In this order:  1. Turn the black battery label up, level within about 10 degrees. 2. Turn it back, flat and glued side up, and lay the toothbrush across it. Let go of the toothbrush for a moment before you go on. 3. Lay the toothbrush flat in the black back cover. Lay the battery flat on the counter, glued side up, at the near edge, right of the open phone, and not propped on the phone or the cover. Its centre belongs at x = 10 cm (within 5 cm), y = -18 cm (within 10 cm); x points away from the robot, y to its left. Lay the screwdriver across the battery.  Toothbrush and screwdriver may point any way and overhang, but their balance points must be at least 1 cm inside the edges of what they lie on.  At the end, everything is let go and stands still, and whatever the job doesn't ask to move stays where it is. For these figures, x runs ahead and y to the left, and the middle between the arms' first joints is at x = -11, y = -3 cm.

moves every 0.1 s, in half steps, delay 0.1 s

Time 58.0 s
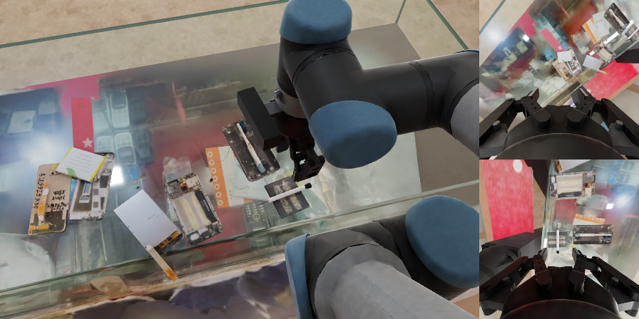C557 R521644344500600500461500592060 L401599343500600499588500453085

R498462514
R499482508
hold
hold
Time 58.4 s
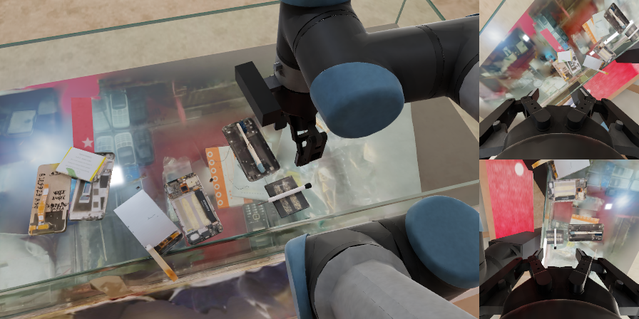C557 R521637346500600500461500592070 L401599343500600499588500453085

hold
hold
hold
hold
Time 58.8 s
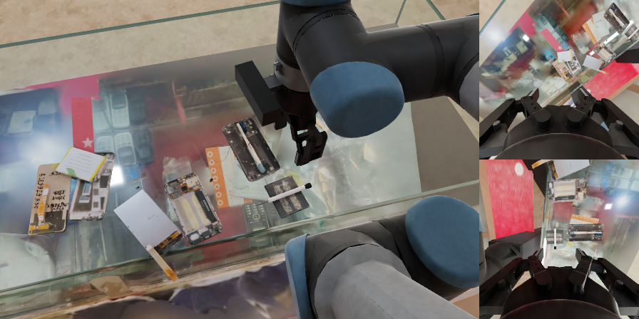C557 R521637347500600500461500592070 L401599343500600499588500453085

hold
hold
hold
hold
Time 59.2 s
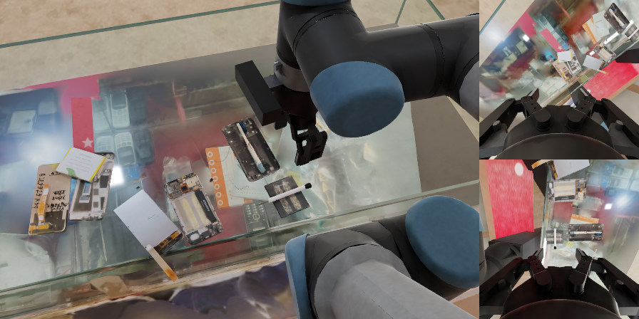C557 R521637347500600500461500592070 L401599343500600499588500453085

hold
hold
hold
hold
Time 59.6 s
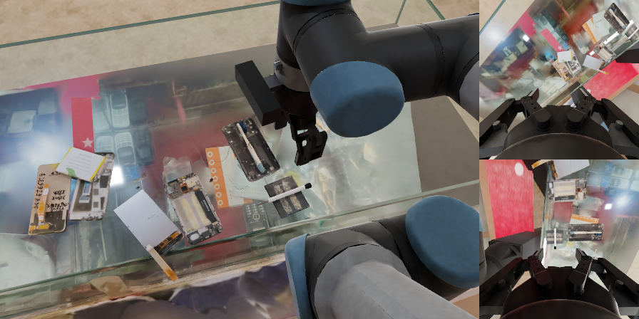C557 R521637347500600500461500592070 L401599343500600499588500453085

done
